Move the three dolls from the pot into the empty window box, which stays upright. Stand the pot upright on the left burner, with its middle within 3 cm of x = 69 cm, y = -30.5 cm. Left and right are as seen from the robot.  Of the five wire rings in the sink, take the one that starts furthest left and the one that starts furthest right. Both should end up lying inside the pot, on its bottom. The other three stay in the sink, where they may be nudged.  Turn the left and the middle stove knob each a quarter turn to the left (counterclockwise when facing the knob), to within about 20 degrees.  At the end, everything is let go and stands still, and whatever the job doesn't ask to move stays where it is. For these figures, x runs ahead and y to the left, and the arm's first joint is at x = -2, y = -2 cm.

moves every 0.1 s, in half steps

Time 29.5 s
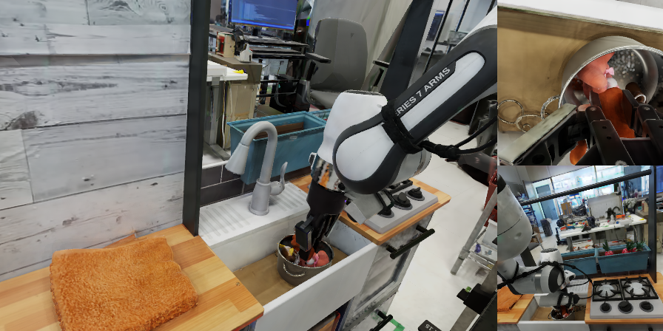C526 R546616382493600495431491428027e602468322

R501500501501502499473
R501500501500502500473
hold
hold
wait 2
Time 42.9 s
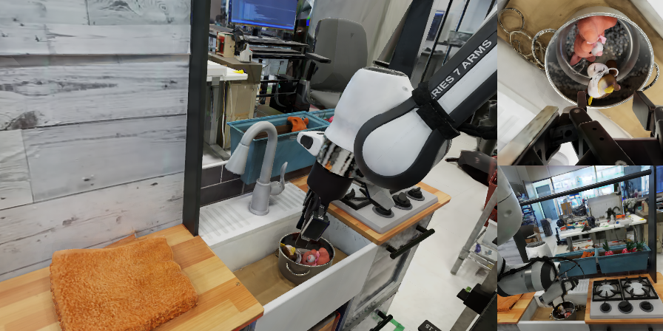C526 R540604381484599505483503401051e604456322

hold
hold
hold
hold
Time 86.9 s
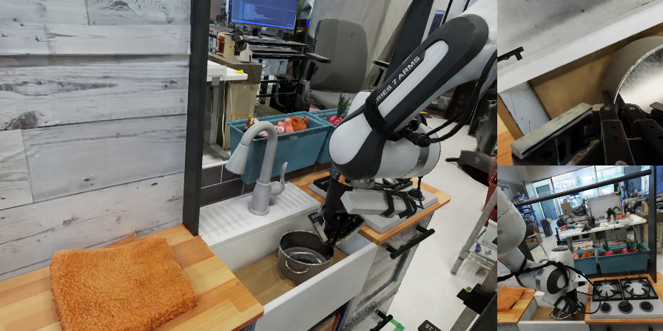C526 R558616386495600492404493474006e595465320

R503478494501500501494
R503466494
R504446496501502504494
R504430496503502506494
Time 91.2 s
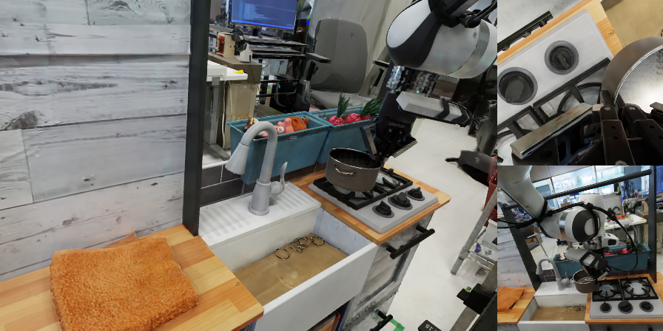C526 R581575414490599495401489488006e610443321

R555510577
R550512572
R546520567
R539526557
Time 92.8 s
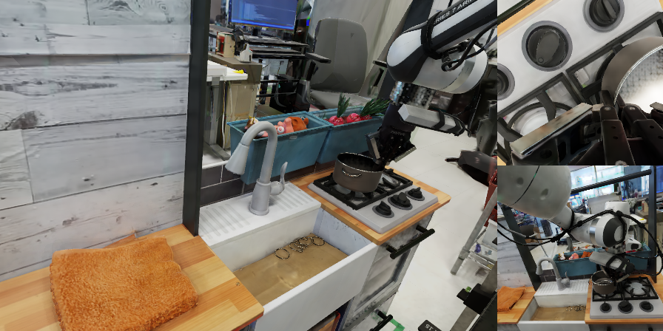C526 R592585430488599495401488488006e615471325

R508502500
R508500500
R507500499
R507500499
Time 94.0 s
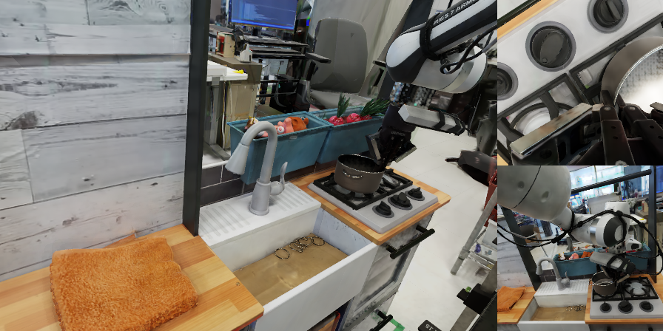C526 R593585430490599495401489487010e614473324

R503498500501500499517
R501500499500502500509
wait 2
R501480499
R503460497
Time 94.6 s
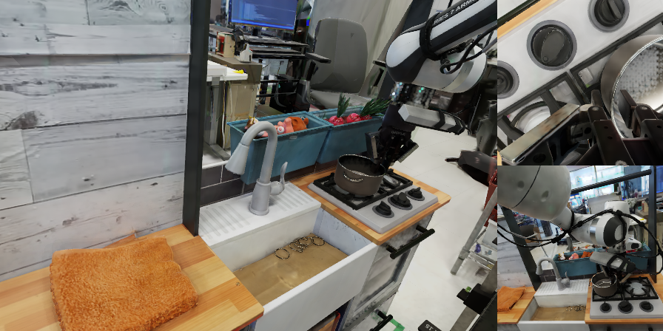C526 R593584431490599495401490487024e614472324

R501442496
R500430492
R482434476501498499500
R467444460501494499500
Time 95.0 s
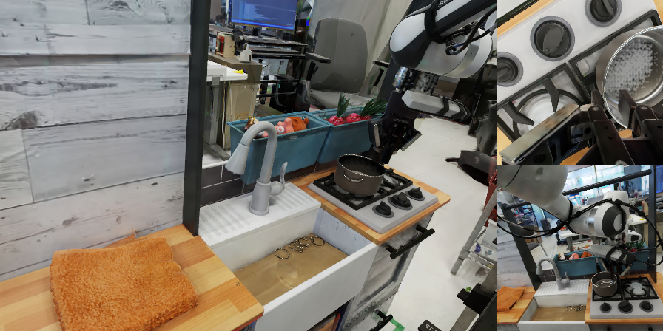C526 R593577432490599496401490487024e614465325

R444462443504490499500
R429478430506488497500
R430486428506488497500
R429492424506488497500
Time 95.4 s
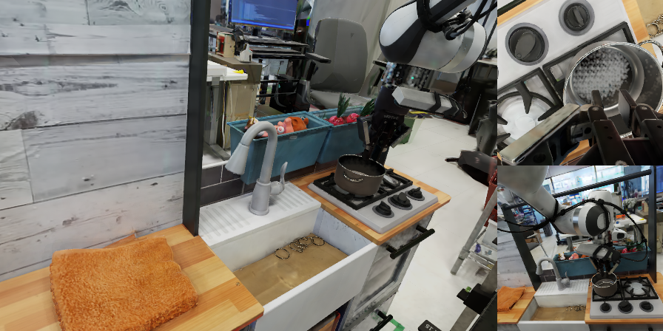C526 R582575426492600498402491481024e609454323

R431492422509488497500
R431492422509488497500
R452488438507492499500
R452494438509492497500
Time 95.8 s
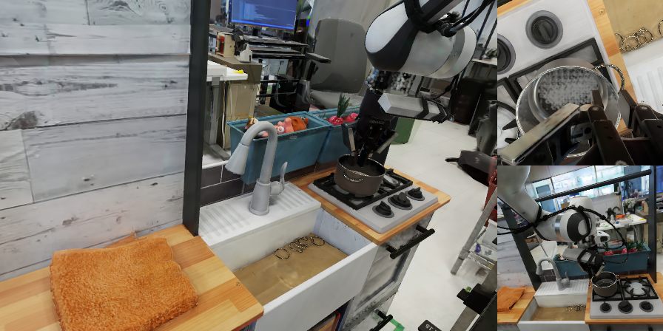C526 R571576418493600502404493474024e604447321

R450502440511490497500
R451508441511490497500
R453528440514488495493
R459544443517488495493
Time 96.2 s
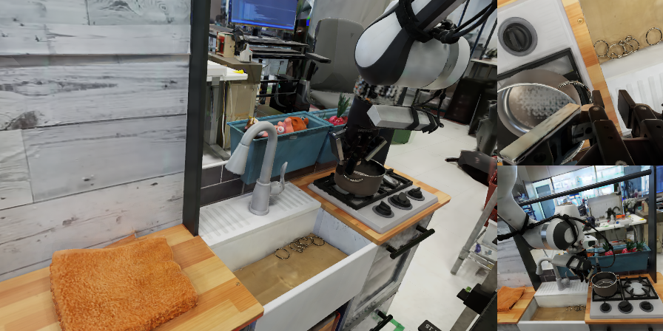C526 R564579412493600506405496469023e600444319

R470546451517488495494
R478560460518488493492
R484572469520490492492
R488584473521490493494
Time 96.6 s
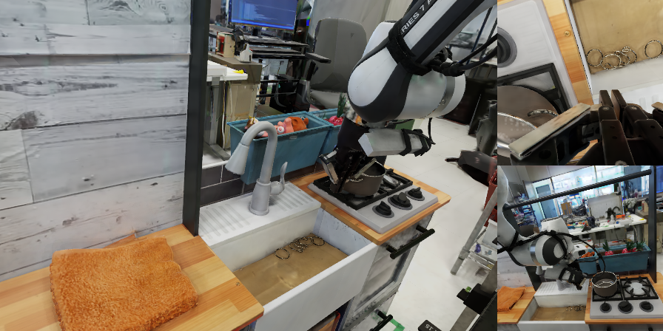C526 R559588404497599514408503462008e593446317

R490566481517492495500
R490570487518492493494
R490574493520492492494
R489574497521492490493
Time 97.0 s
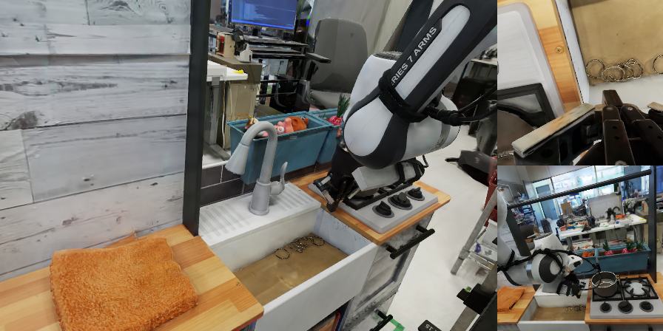C526 R559599401500598522410510458002e587453315

R487586504524492485500
R486586517527494482500
R485574525526496483500
R485566534524498482490
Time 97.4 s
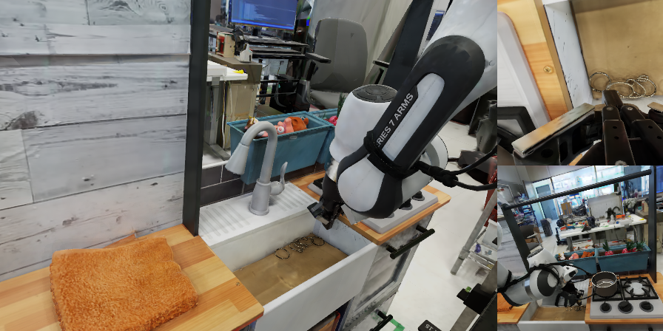C526 R559609400509595531413523457002e577464310

R489556538521500485497
R492546541520502486498
R495542535516502488500
R494538528511504489500
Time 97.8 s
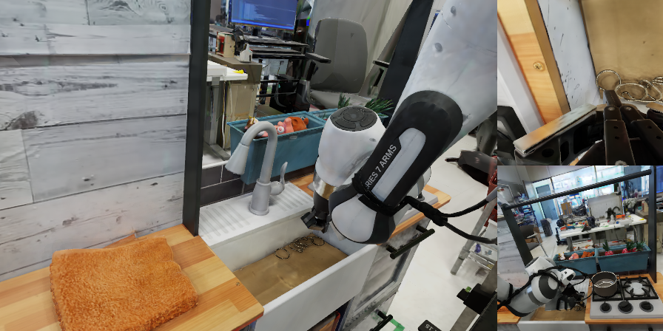C526 R559614404516591539415533458000e572474306

R493532521509504492500
R493530515506504497500
R494530511
R497532508
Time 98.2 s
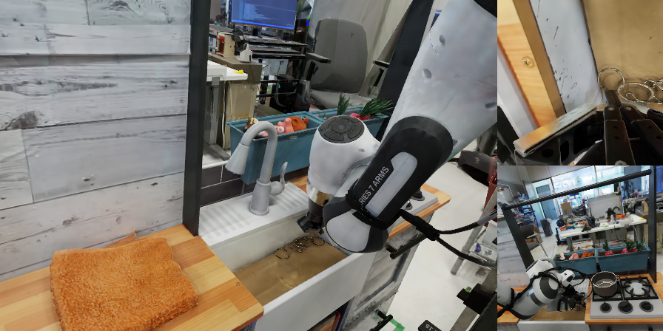C526 R558617407520588542417538460000e571481303

R500532508
R500526506
R499522504
R499516504
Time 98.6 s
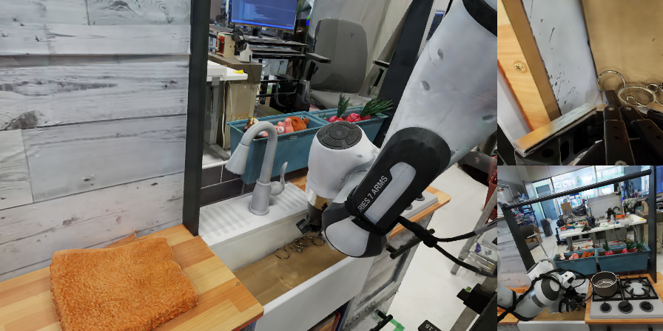C526 R558619408520588543417538460000e572484303

R499514501e513512507
R499512501
R500512500
R499512499
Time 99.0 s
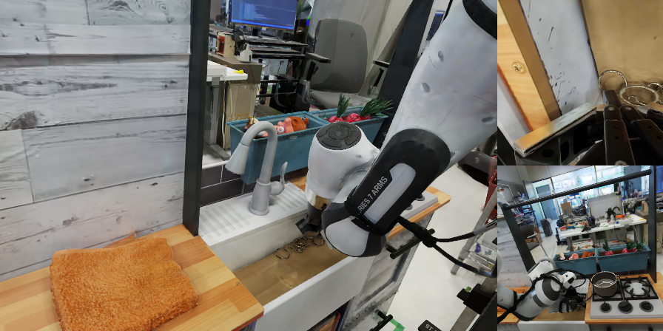C526 R559620408520588543416538461000e573484304

R497510497
R497508497
R497502497
hold
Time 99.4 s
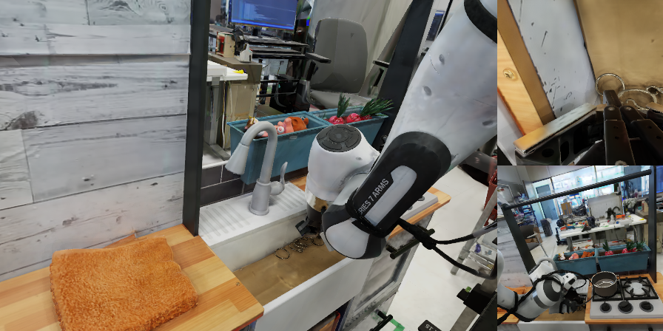C526 R558621408519589542415537461000e574485304

hold
hold
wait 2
R503504503503500494500
R503510506507502487500
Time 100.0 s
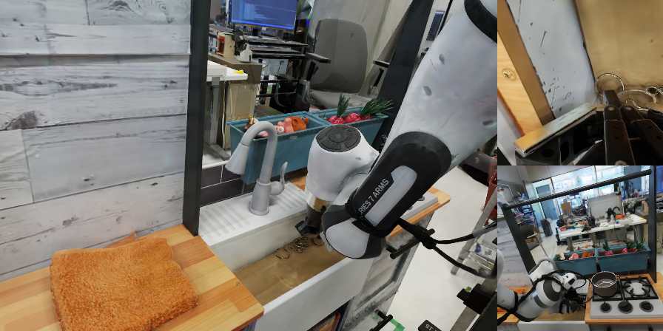C526 R559621408520589542416537462000e574486304

R503516509507502487500
R500520508507500490500
R497520508506498494500
R500518511506496497500
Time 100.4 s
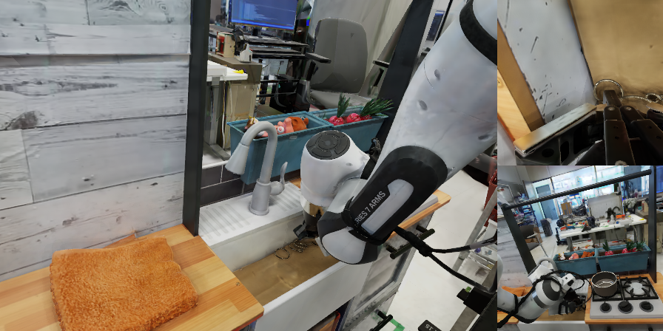C526 R559624408524587543417541463000e574489303

R503516514506498497500
R503514514
R503514514e521520507
R501510513e518516507
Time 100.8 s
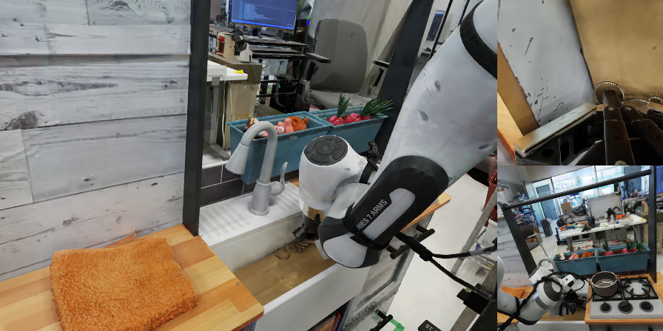C526 R559625409525586544417542463000e575491303

R501508510
R501510504
R499510501
R500510500
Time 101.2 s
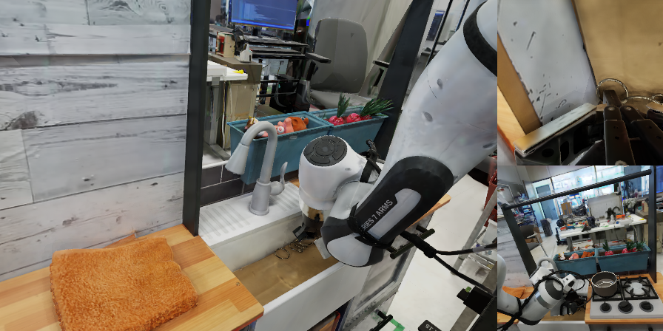C526 R559625410525586545417543464000e576492303

R500508500
R500508500
R500508500
R500508500
R500506500
R501506499
R501506499
R501506499
R501506499
R501506499
R503504492496500501500
R503500483490500504500
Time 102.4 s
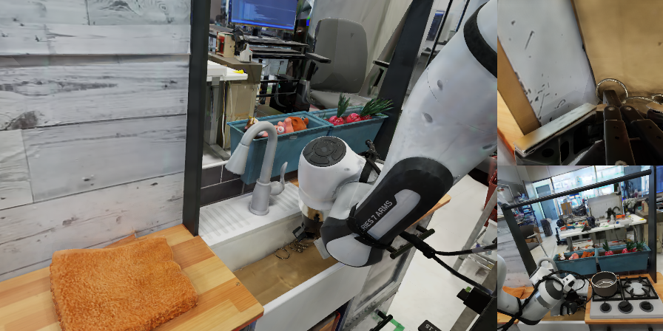C526 R559625410525586544417543464000e576492304

R506500475486502505500
R508502468482502507500
R509502458480502508500
R512502449477502508500
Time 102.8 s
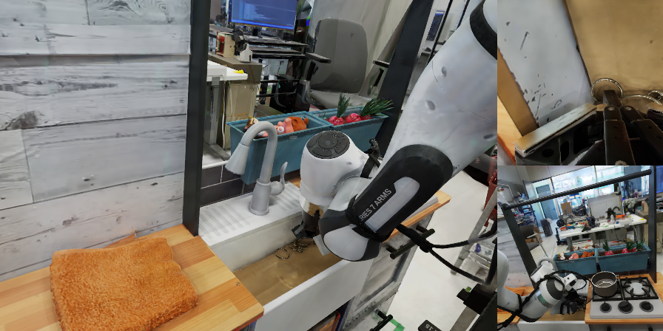C526 R558625409522588541415538464000e578491305

R512502441479502510500
R512500435481502512500
R511500428481502515500
R508500422483502517500e505428526
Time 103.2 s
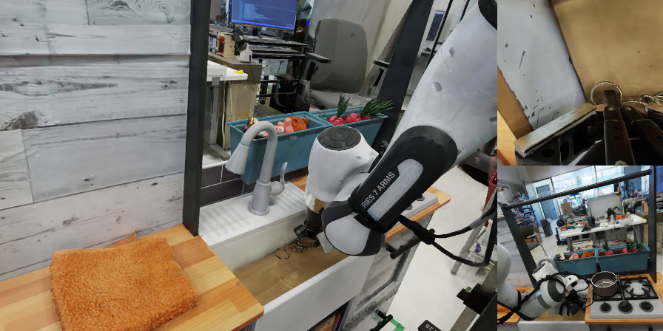C526 R558625405516592535411529464000e579486308

R507500418483502517500
R504500415483502517500
R505498425484502512500
R504498435486500505500
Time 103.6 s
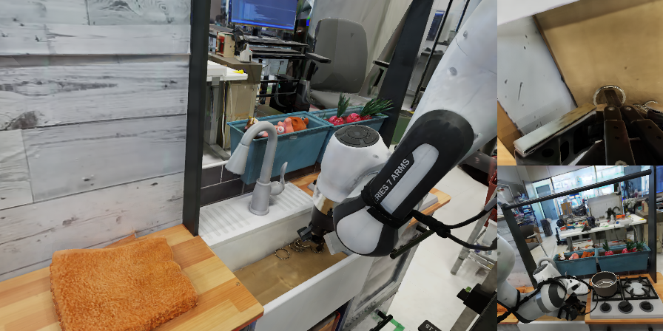C526 R558626401509595531408521465000e582481311

R505488445489496500500
R505478451490496498500
R498478458490492501514
R491476464489490503514
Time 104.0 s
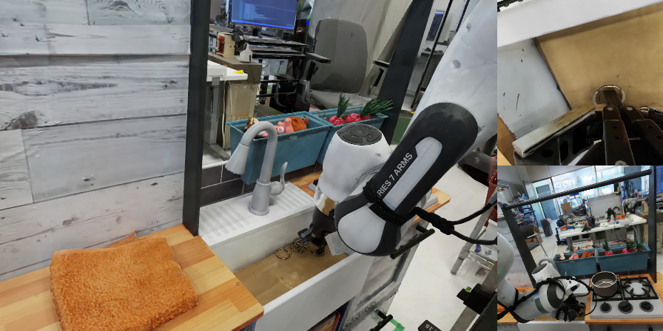C526 R557625398508596528408518465006e582479312

R485476473487488504512
R483476480489488505500
R486480480489488503500
R485480484489486503500
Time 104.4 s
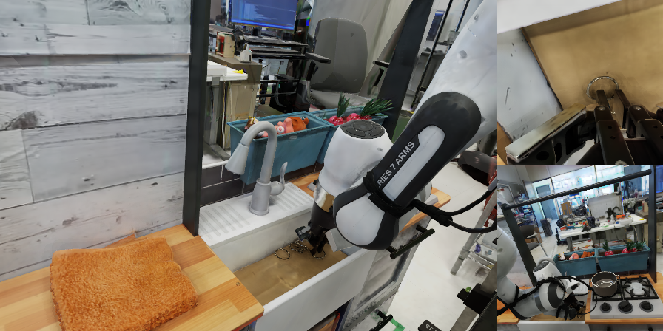C526 R555625397504597525409514462014e585478314

R483482486490486501500
R486482486492490500500
R492484486493492498500
R495484486494492497500
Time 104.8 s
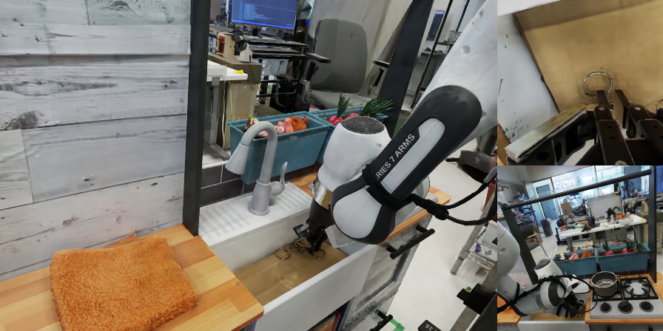C526 R553624397502597524409512459014e586477315

R496486484494492497500
R499486484494494497500
R499486484494494497500
R500486486496496499500
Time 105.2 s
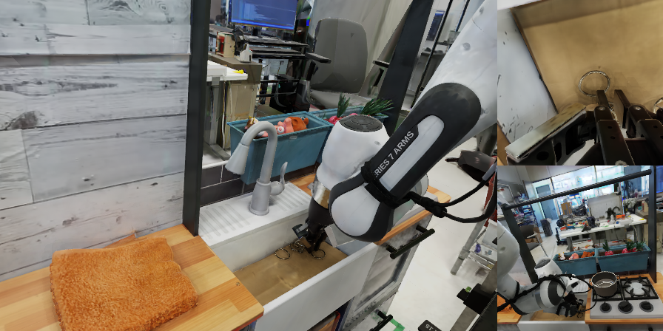C526 R553624397502597523410512458014e586477315

R502488487
R504492487
R504496490
R504498493
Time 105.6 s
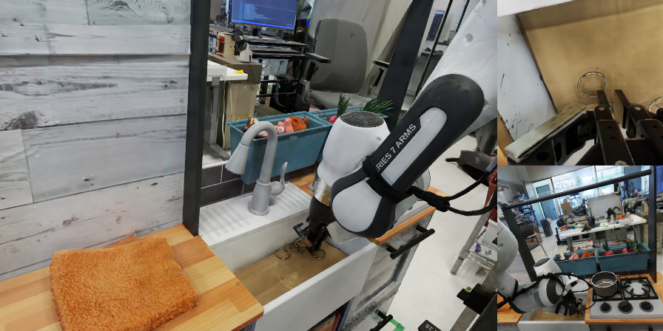C526 R553622396502598521411512456014e586475315

hold
hold
R497502503
R497502506
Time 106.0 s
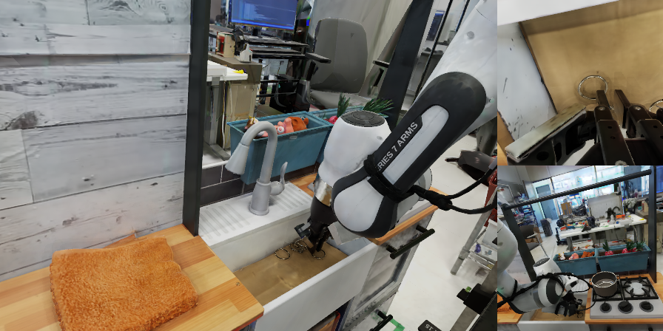C526 R553622395503598521411512456014e586474315

R497502506
R497502506
R497502506
R497502506
R496502504
R500508506
R501514507
R501520507
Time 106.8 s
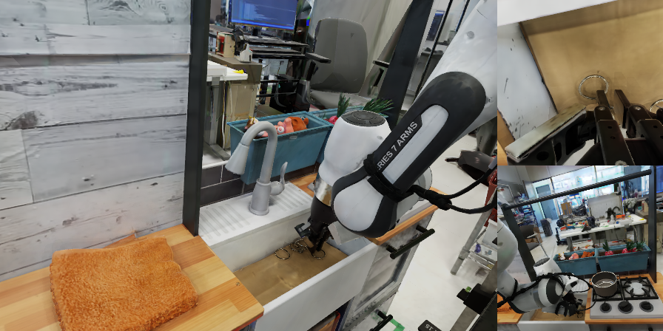C526 R553622395502598521411511457014e586474315

R501526507
R500528506
R499530504
R497532506
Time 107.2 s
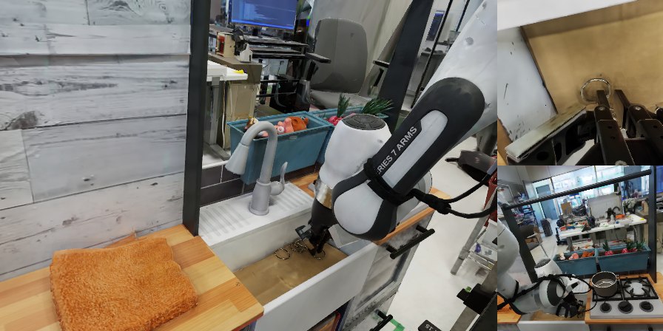C526 R554624395503598521410511457014e587476315

R496530504
R497530506
R497526506
R497520506
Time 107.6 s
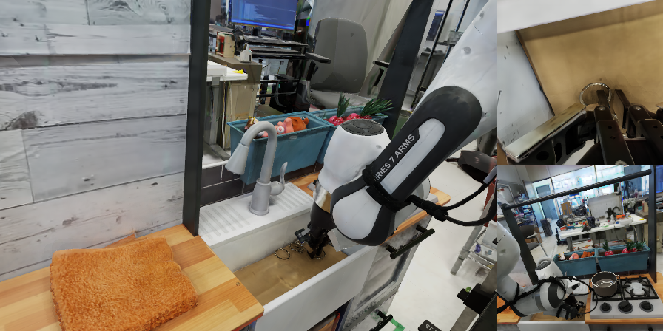C526 R554626395502598521410511457014e587478315

R497516506
R496514504
R497516503
R497516503
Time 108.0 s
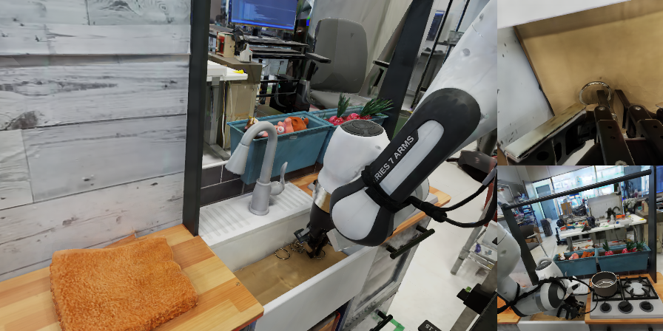C526 R554626396502598521411511457014e587479315

R499514501
R500514500
R501512496
R503512494
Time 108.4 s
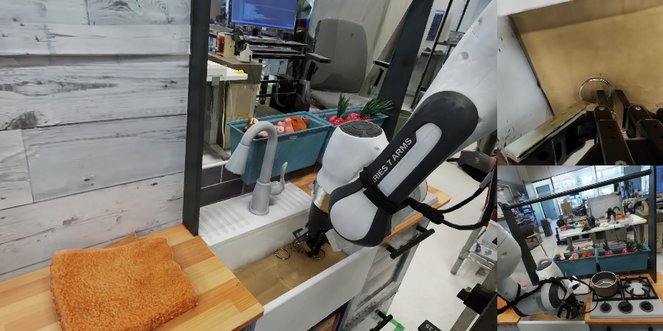C526 R553626397502598522411511456014e587480315

R503510494
R503510494
R503510494
R503510494
R503510494
R503510494
R504510493
R504510493499500499485
R504510493499500499485
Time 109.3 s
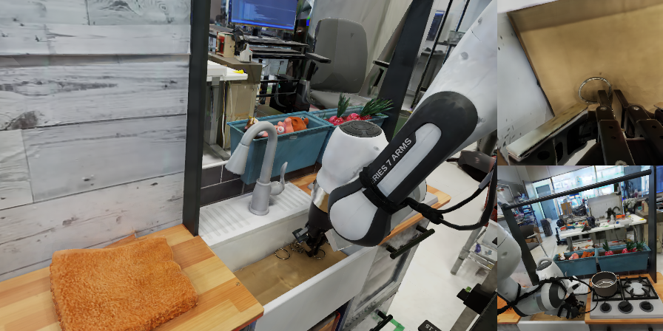C526 R553626397502598522411511456012e587480315

R504510493499500499488
R504510490
R504508490
R504508490
R504508490
R504508490
R504508490
R504508490
R504498490
R506488489
R507470487
R509452483
R512426480
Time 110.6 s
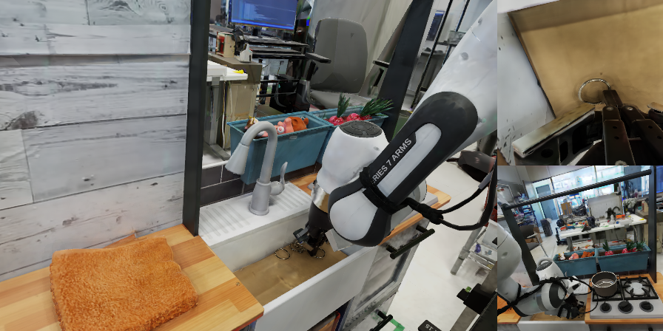C526 R553626397502598522411511456002e587479315

R513400479
R512406480
R510420482
R509440480
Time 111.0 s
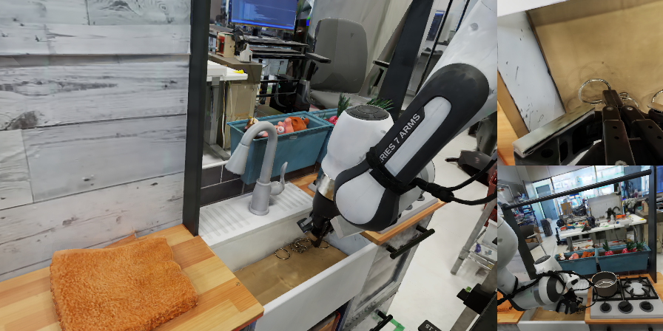C526 R554619397502598522410511457002e587471316

R507458479
R506466480
R504466485
R506468486
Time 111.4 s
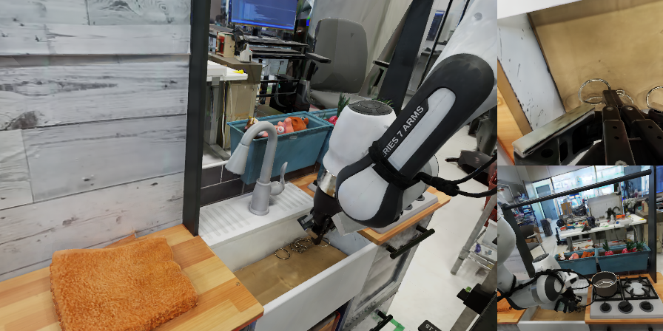C526 R553616396501598522411511456002e586468316

R512476486
R517490483
R517502483
R514510486
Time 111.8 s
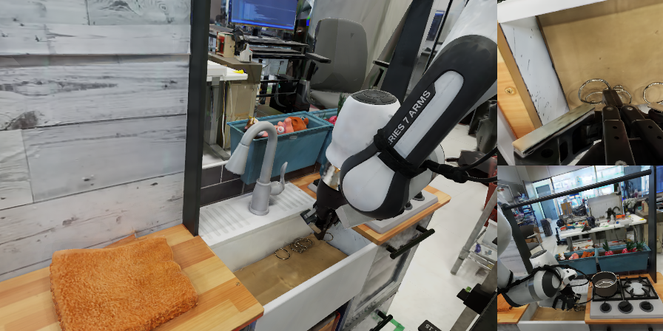C526 R554613395502598521411511456002e586464316

R507512493
R500508500
R496506504
R496504507
